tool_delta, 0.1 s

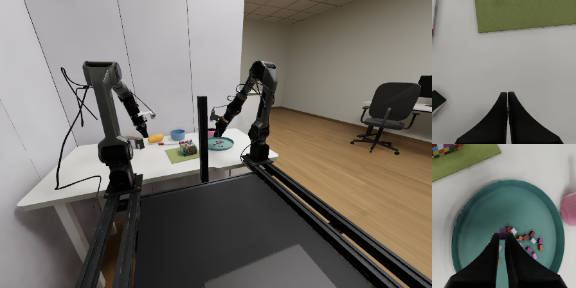R -1 347 965, -45 82 36, 11 -35 93, 6. L -390 308 842, 24 97 9, 42 -2 -91, 0. Camera 442, 0 39 92, 100 0 0

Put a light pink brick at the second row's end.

R529497497493500496496 L500500500
